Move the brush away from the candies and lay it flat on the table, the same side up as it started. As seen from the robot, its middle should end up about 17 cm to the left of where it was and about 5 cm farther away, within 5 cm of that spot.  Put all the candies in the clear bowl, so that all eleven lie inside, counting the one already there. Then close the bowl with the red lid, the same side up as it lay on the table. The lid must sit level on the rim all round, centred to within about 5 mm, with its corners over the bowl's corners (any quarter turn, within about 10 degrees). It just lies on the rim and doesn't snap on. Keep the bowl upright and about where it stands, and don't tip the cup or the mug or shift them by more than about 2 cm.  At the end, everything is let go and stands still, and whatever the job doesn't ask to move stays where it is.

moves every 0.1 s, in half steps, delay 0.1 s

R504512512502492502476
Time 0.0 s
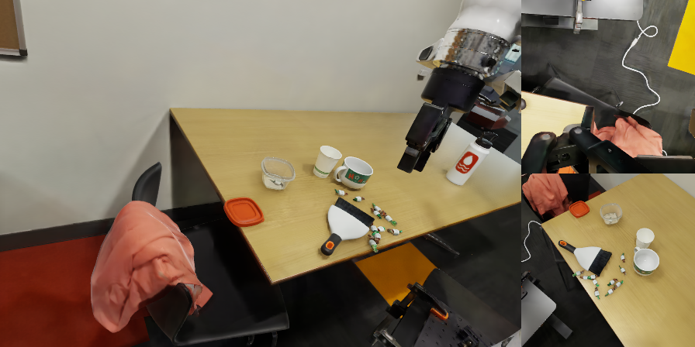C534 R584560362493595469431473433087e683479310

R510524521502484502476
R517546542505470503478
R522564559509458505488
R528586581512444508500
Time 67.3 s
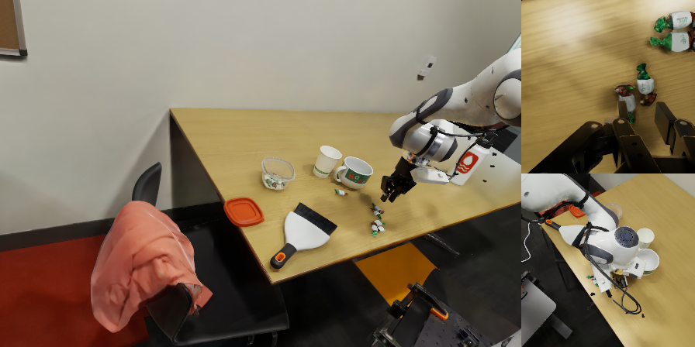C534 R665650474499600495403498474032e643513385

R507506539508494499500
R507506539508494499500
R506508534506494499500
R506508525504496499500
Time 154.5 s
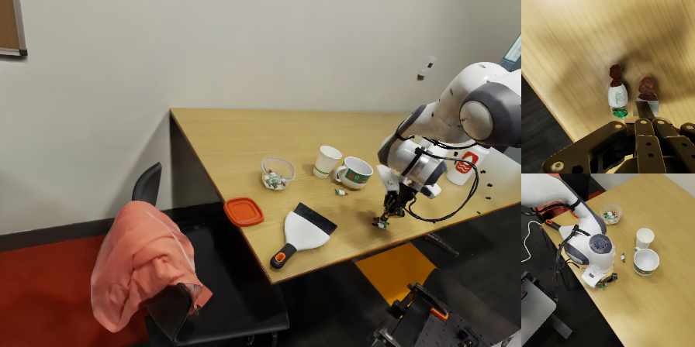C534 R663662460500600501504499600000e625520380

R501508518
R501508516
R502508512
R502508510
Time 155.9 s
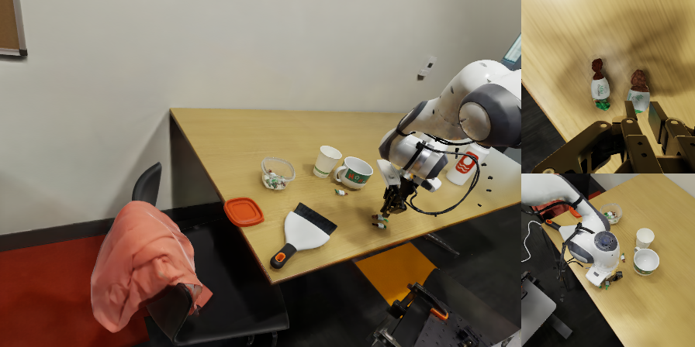C534 R664657465500600502502498600033e625519379

R498452486496504501511
R497460484
R497466484
R499468484
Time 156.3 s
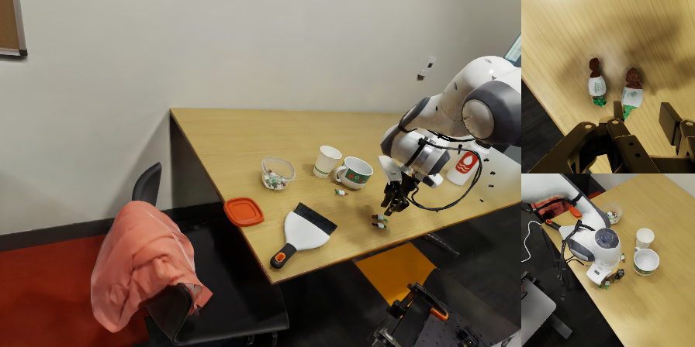C534 R663655465500600502502498600040e625518379

R499468484
R500468486
R498470488
R496478490
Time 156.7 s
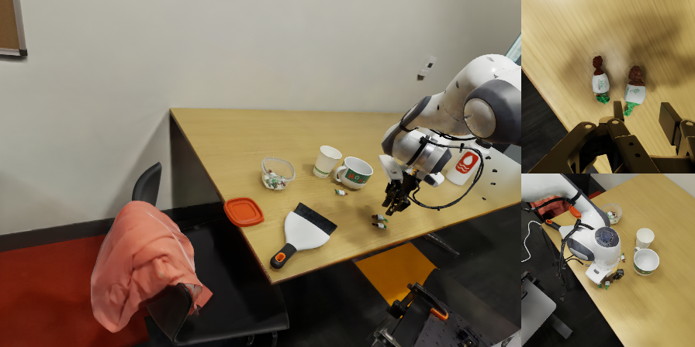C534 R664652464500600500504500600040e625516377

R497488494
R499498496
hold
R502506502
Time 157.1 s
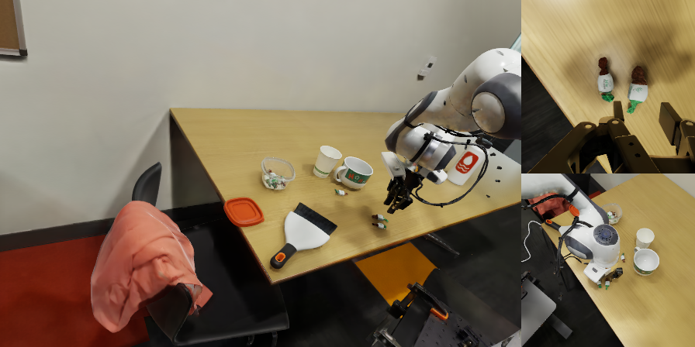C534 R663651462499600500504500600040e626514376

R501506504
R501504506
R501504506
R501504506
R501504506
R501504506
R501504506
R502520510500518500500
R503534516500536500500
R503548516500534500500
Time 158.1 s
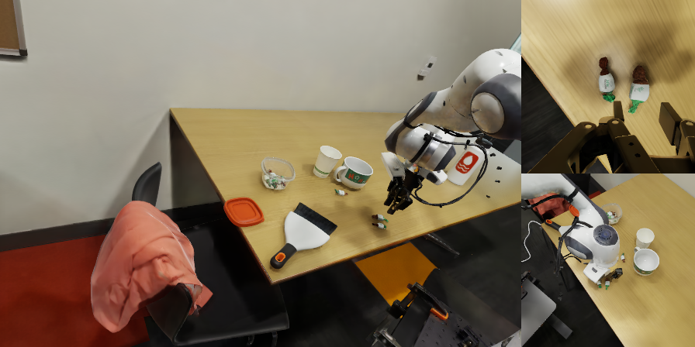C534 R663652463500600500513500599040e625516377

R500560514500524502500
R500560512500512502500
R500554512503508504500
R500544514503506504500
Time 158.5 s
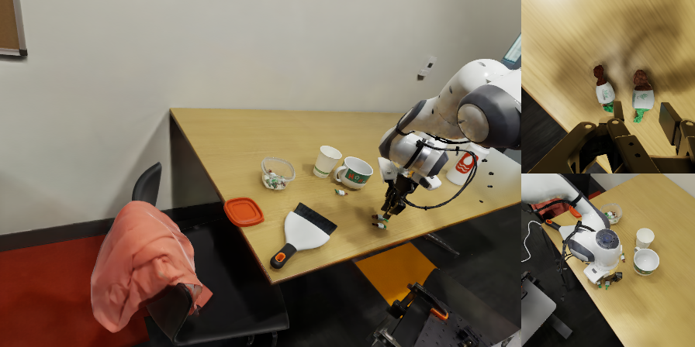C534 R663659462501600498519502598040e624521379

R501534516505504503500
R501524516507504503500
R501516516507502503500
R501510516507502503500
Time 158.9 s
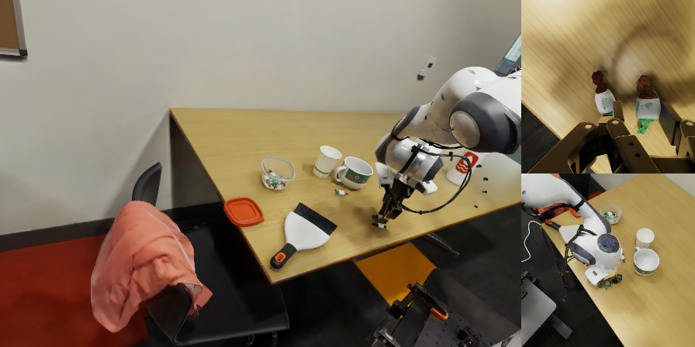C534 R663663463500600498520502598040e624524381

R500508514505502503500
R500506512505502503492
R502506512505502503492
R500506512505502503489
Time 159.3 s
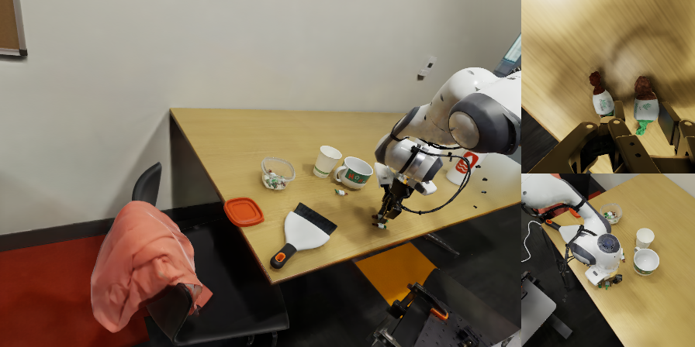C534 R663663463500600498520502598032e624524381

R502504512504500501495
R501502508504500501490
R501500504502498500495
R500500500502498500474
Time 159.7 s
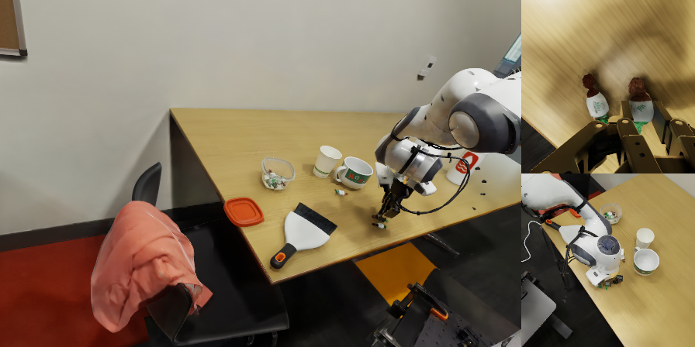C534 R663664464499600500522500598021e625524382

R500498500500498500479
R500498498500498500481
R500496498500498500482
R500494498500500500482
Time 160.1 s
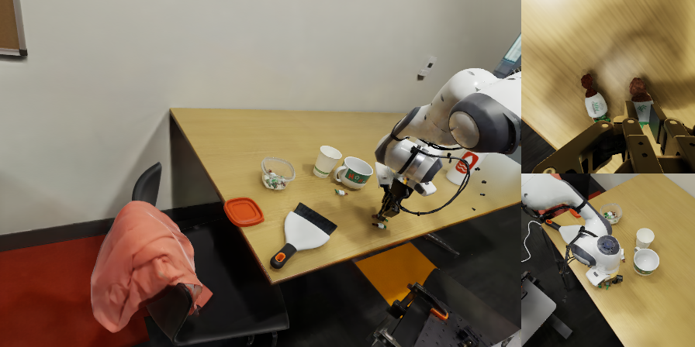C534 R663664464499600500521500598018e625524382

R500492498500500500482
R500492498
R500492498
R500492498
R500492498
R500492498
R500492498
R500492498
R500492498
R499494496
R499496494
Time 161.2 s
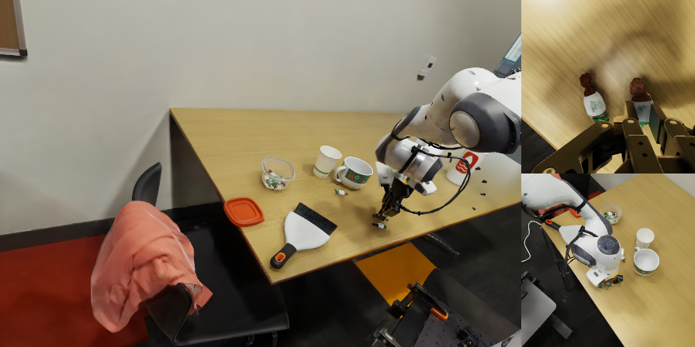C534 R664663465499600501521499598018e625524382

R499498494
R501500492
R501500492
R501500494
R501498496
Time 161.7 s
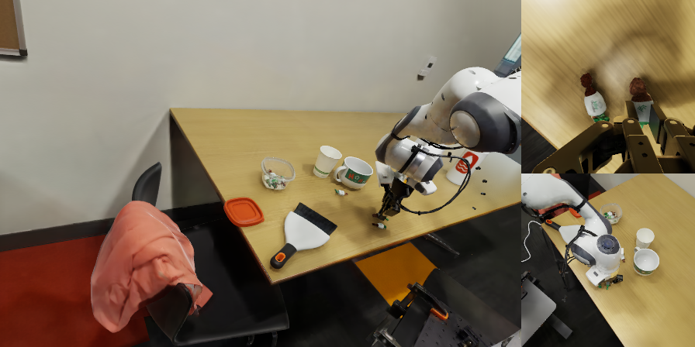C534 R663663464499600501521500598018e624524382

hold
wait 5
R498482498
R498464498
R484434501498494500490
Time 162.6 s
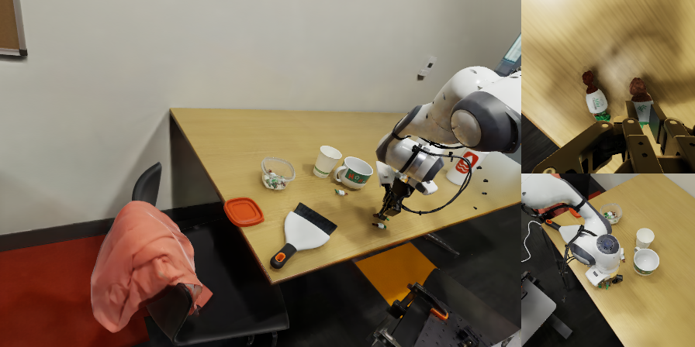C534 R664660465500600500519500598018e624521380

R470410503498488502490
R428398508500468502490
R392394512500450502490
R355406516498428502490
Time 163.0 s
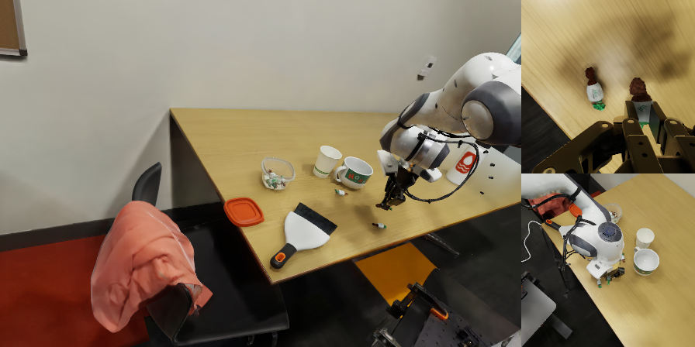C534 R657648467501600500506500600018e623516375

R335418519498414502490
R326432527498406502490
R325442535500402502490
R324454541500400502490
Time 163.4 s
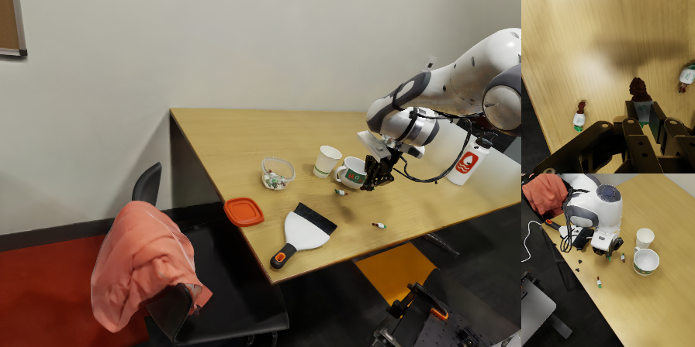C534 R631635469500600500461500592018e621509368

R323462544500398502490
R321470546500398500490
R321476548500398500490
R320490550500398498490
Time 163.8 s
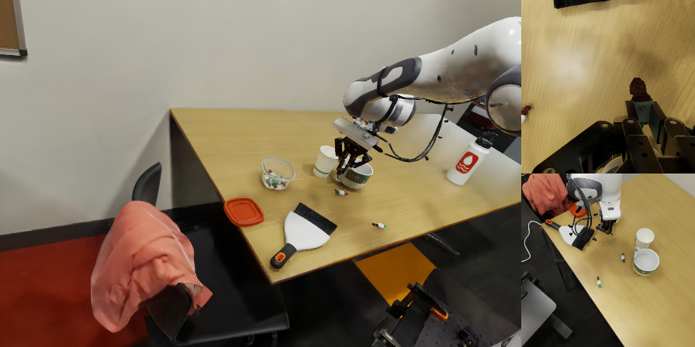C534 R604628472499600500420499560018e619510366

R323508556500398498490
R333542558499404496490
R343572558499408496490
R383606552499430496490
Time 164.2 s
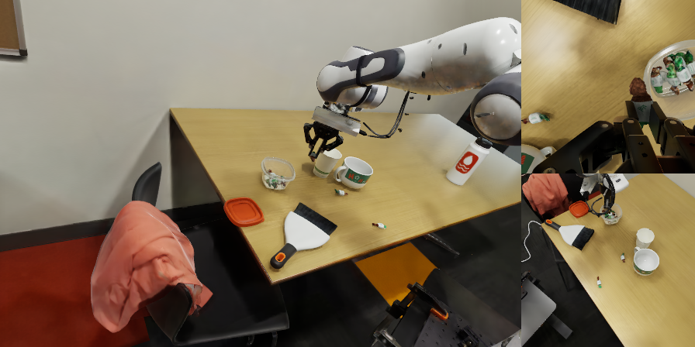C534 R578626477499600500401499514018e616518370

R416628544500450498490
R451630535498470498490
R470620529498482498490
R480598526500490500490
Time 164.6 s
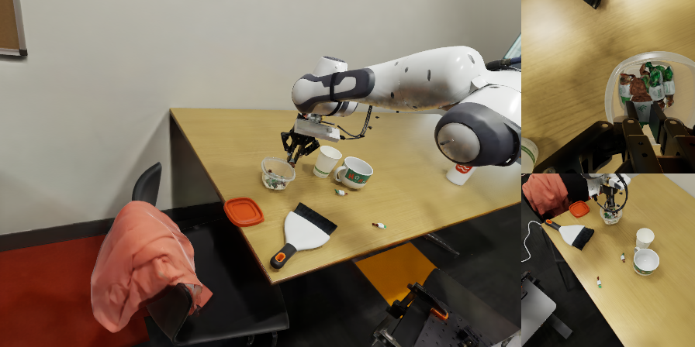C534 R570641479501600499400501494018e613531375

R481580521500494502490
R481558517
R478540516501498506490
R480530513501498506490
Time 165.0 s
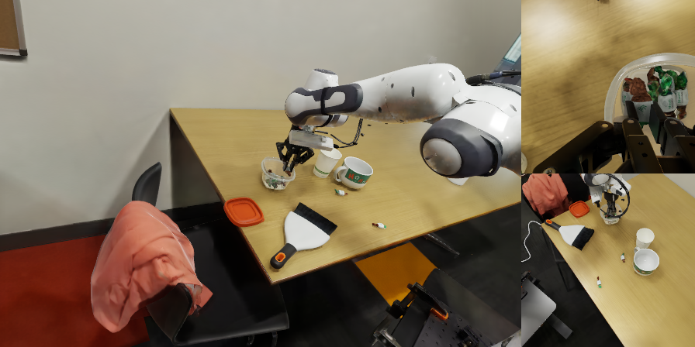C534 R570648481503600499400503492018e612537378

R480526513501498506490
R482526511501500506490
R483528509
R487528508
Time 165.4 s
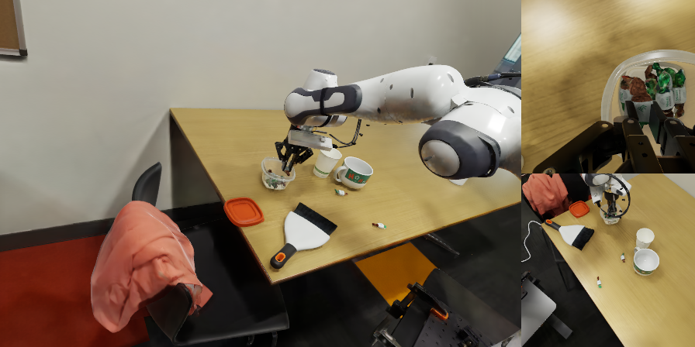C534 R569648481502600499400502492018e612539379

R489522508
R493512507
R495502505
R496496501
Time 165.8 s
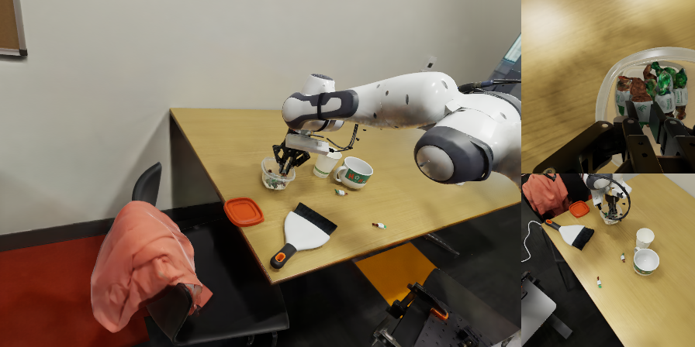C534 R568652482500600499400500492018e613542380

R498492498
R500494498
R503496495
R503498495
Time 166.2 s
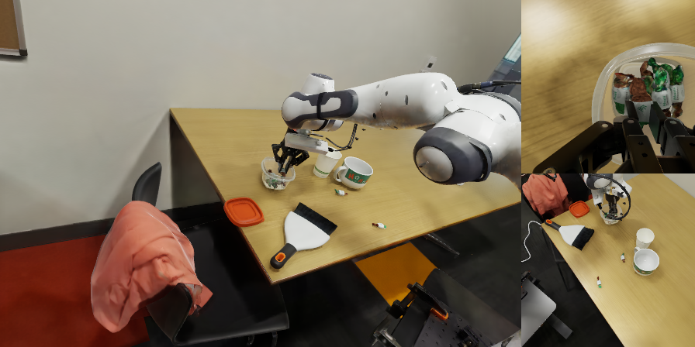C534 R567651483500600500400500492018e613542380

R503498495
R503498495
R503498495
R503498495
R503498495498500500514
R503498495498500500511
R503480495498500500511
R505462495
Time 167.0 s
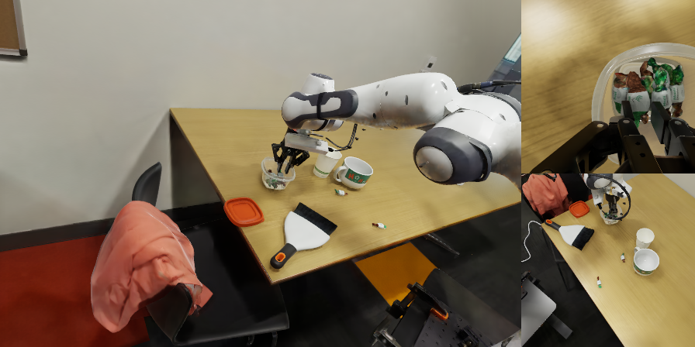C534 R567651483500600500400500492029e613541380

R513434492498496500500
R520410489498492498500
R559406474497476496500
R591408461497462494500
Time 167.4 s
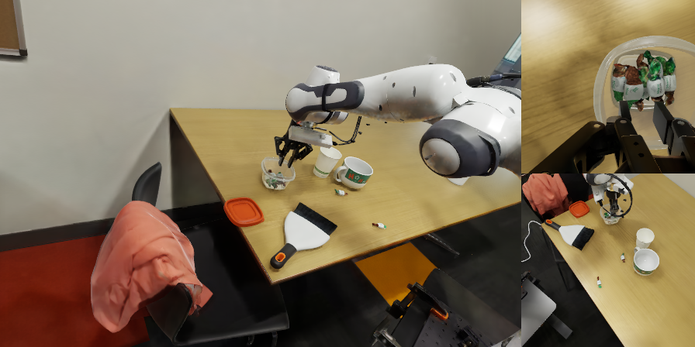C534 R568642484498600501401498488029e615534378

R635434443497446494500
R663456434499434494500
R681478427499426496511
R685492421500420498511
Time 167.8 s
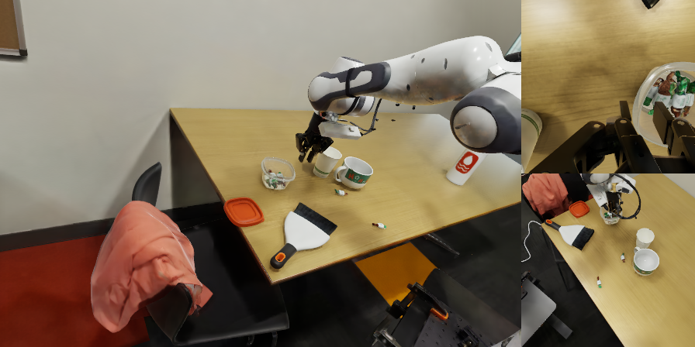C534 R591634478500600499411499454035e621517374

R684502421500418498509
R678504424500418500500
R670508427502418502500
R667508432502418502500
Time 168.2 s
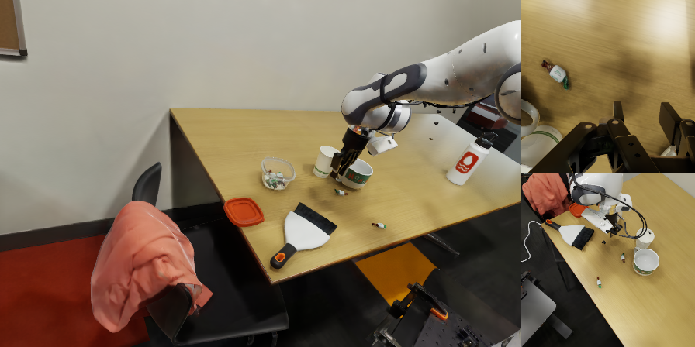C534 R619637468501600498437499422040e631506372

R666512436502418502500
R664514440502418502500
R652518448505424503500
R641522456505428503500
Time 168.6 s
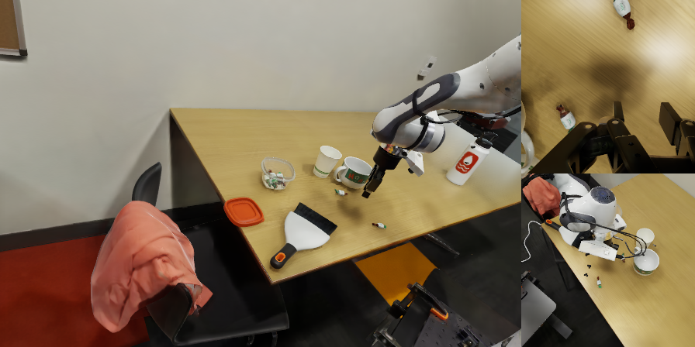C534 R642641460501600497469498405040e641500372

R616528467504440501500
R593532476506450499500
R559538490506466499500
R533544501506478499500
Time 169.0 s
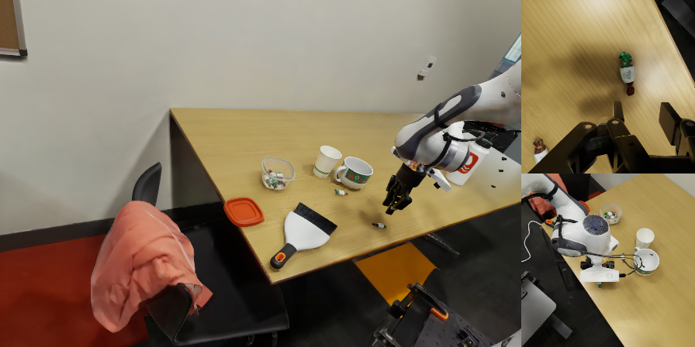C534 R658647454500600498495498400040e649498374

R514534510504488499500
R507524517504494499500
R506514521
R506506523
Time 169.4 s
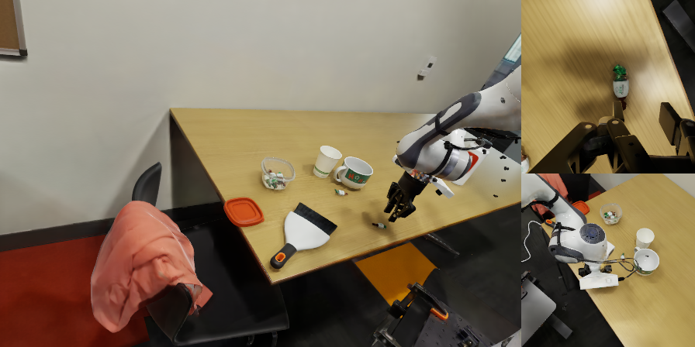C534 R659651452500600497501497400040e651499375

R506504525
R508504525
R506504521
R505504517
